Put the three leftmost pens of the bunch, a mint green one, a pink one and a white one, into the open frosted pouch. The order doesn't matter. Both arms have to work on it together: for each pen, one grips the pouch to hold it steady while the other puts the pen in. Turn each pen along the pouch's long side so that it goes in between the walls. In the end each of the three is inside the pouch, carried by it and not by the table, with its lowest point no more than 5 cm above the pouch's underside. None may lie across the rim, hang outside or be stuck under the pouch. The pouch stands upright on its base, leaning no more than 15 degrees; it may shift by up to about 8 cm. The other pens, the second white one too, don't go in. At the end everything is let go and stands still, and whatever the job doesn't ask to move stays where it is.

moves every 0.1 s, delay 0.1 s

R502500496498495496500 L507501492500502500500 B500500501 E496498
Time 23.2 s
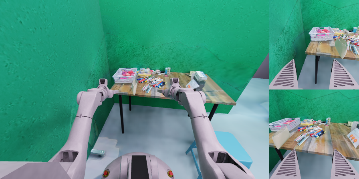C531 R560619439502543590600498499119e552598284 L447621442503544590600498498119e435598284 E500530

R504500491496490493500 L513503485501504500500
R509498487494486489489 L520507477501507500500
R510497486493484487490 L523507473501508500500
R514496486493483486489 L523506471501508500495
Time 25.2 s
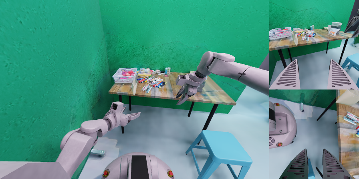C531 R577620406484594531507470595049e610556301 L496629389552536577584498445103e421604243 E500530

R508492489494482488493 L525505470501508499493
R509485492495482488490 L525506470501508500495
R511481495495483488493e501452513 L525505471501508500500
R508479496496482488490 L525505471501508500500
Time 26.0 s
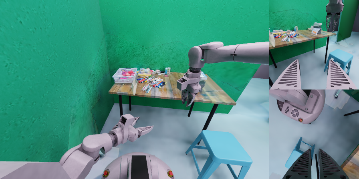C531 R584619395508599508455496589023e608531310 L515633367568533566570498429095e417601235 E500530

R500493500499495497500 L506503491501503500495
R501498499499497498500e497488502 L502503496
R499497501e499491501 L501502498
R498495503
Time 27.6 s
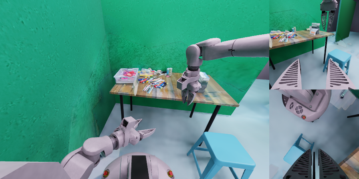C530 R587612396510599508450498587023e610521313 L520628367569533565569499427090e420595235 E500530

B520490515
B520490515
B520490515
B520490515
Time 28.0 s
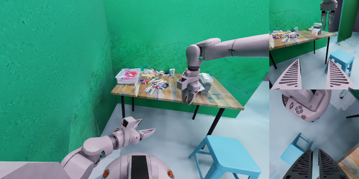C531 R589613401510599508449498586023e613522318 L522630370568533565569499428090e423597237 E500530

B520490515
B519490515
B519490515
B519490514
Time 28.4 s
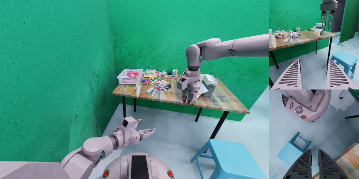C530 R586610397510599508449498586023e609519313 L519626366569533565569499428090e420593234 E500530

B519489514
B520489514
B520489515
B520490515
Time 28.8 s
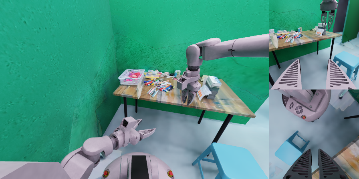C530 R588609395510599508449498586023e611518312 L521626365569533565569499428090e421593233 E500530

B520490515
B520490515
B519490515
B519490515
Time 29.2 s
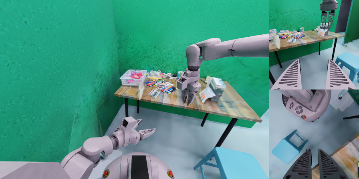C530 R584616395510599508450498586023e608525312 L517633365569533565569499428090e418600233 E500530

B519490515
B519490515
B520489515
B520489515
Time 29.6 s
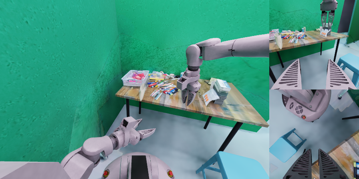C530 R587608397510599508449498586023e611517314 L520624367569533565569499428090e421591235 E500530

B520489514
B520489514
B519490514
B519490515
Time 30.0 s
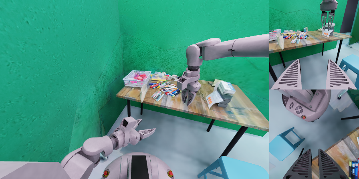C531 R586611395510599508450498586023e609520312 L519627365569533565569499428090e420594233 E500530

B519490515
B519490515
B519490515
B519489515
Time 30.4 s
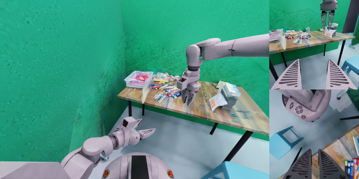C530 R586611399510599508449498586023e609520316 L519628369569533565569499428090e420595236 E500530

B519489515
B519489515
B520489515
B520490515
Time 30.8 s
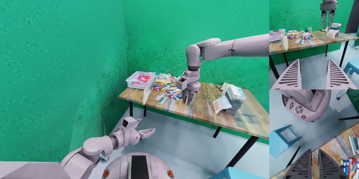C530 R583607394510599508450498586023e606516311 L516623364569533565569499427090e416590232 E500530

B520490514
B519490514
B519490514
B519489515
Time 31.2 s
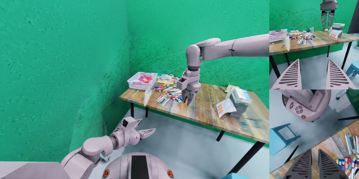C530 R585610399510599508450498586023e608519316 L518627369569533565569499428090e419594237 E500530

B519489515
B519489515
B519489515
B519490515
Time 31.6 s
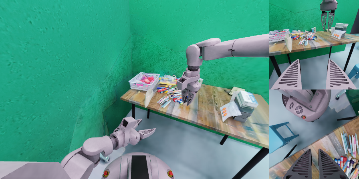C530 R585606398510599508450498586023e608515314 L518623367569533565569499428090e418590235 E500530

B519490515
B519490515
B519489515
B519489514
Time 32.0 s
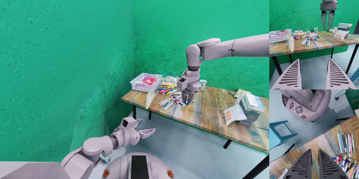C530 R588610398510599508449498586023e612519315 L521626367568533565569499428090e422594235 E500530

B519489514
B519489515
B519490515
B519490515
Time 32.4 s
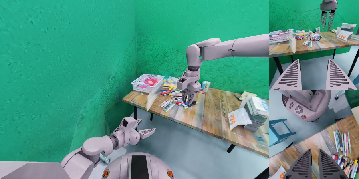C531 R585613394510599508448498585023e610522311 L519630362568533566570499429090e422597229 E500530

B519490515
B519489515
B519489515
B519489515
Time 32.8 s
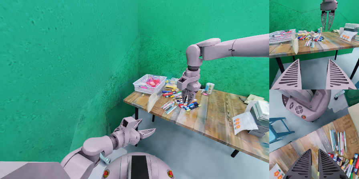C530 R588611395510599508450498586023e612520312 L521628365569533565569499428090e422595233 E500530

B519489515
B519489514
B519489514
B519489514
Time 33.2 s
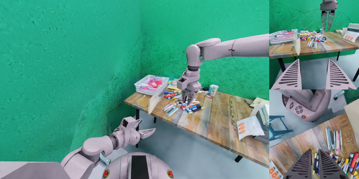C530 R586610395510599508449498586023e610519312 L519627365568533565569499428090e420594232 E500530

B519490515
B519490515
B519490515
B519490515
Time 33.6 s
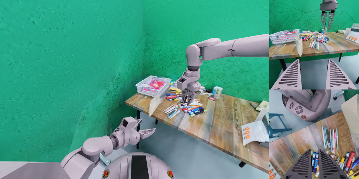C530 R587606396510599508449498586023e610515313 L520622366568533565569499428090e421590234 E500530

B519490515
B519490515
B519490515
B519490515
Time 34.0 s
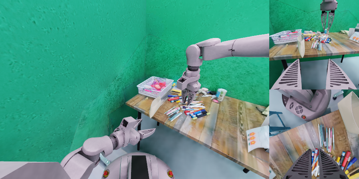C531 R588612395510599508450498587023e610521312 L521628365569533564569499427090e420596234 E500530

B519491514
B520491514
B520491514
B520491515
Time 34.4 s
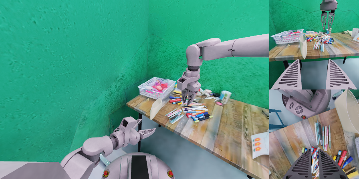C531 R586613396510599508449498586023e610522313 L519629365568533565569499428090e421596233 E500530

B520492515
B520492515
B520492515
B520492515
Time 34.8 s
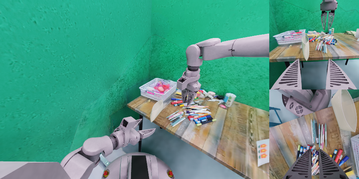C530 R587609397510599508449498586023e610518314 L520625367569533565569499428090e421592234 E500530

B521492515
B521492515
B521492515
B521492515
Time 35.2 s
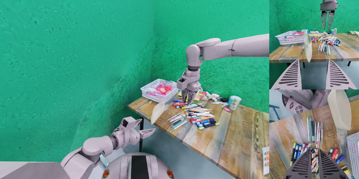C529 R586609395510599508450498586023e609518312 L519625365569533565569499428090e419593233 E500530

B520493515
B520493514
B520493514
B516494510
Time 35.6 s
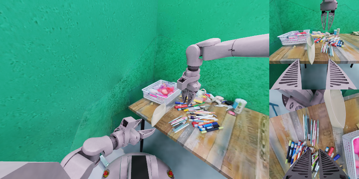C530 R587613395510599508450498586023e610522311 L520630365569533565569499427090e420597233 E500530

B512496506
B507498503
hold
hold
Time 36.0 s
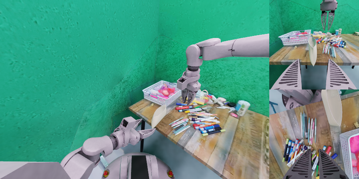C530 R586611396510599508449498586023e609520313 L519627366569533565569499428090e420594235 E500530

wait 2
R500512501500501501500 L505504506
R500524503499501502500 L511507513
R500538502497501503500 L515508522
R498545502497500503500e488514508 L518509526500499500500
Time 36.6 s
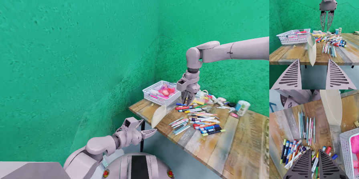C530 R587618398508599507451498587023e608523314 L523631369569533564569498427090e423596239 E500530

R498548501497500503500e487516508 L520508527500499500495
R498544504498500503500 L521508527500499500495
R498540500498500503500 L517506524500499500494
R498535497 L514503520501499500494
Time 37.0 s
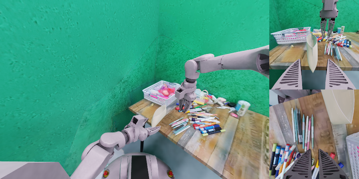C530 R587635400504600505451498587023e603530317 L532636378568534564569497428083e429598248 E500530

R497522498 L510500514501500500494
R497514498 L506499509501500499494
R498507499 L503498505501500500494
R498504499e498497502 L502498502500500500494
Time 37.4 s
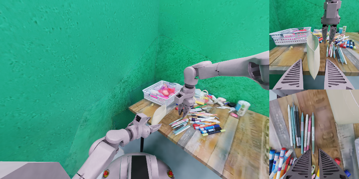C530 R587641399503600504451498587023e601534318 L534637382568534565569498428073e431599253 E500530

R498502500e498496502 L500498502500500500494
R499497503 L500498502500500500494
R499498502 L500499501500500500494
L500499501500499500494
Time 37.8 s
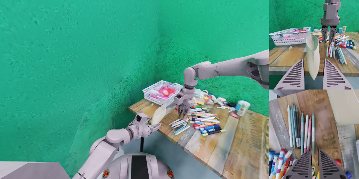C530 R586642399503600504451498587023e601533318 L534636382568534565569498428064e431599253 E500530

L500499501500499500494
L500500500500500500494
L500501500500500500494
L500500500500500500494
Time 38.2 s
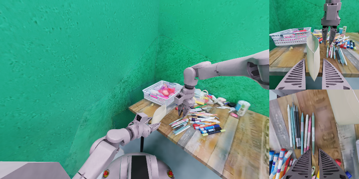C530 R586642399503600504451498587023e601533318 L534636382568534565570498428055e432599253 E500530

L500500500500500500494
L500500500500500500494
L500500500500500500494
L500500500500500500494
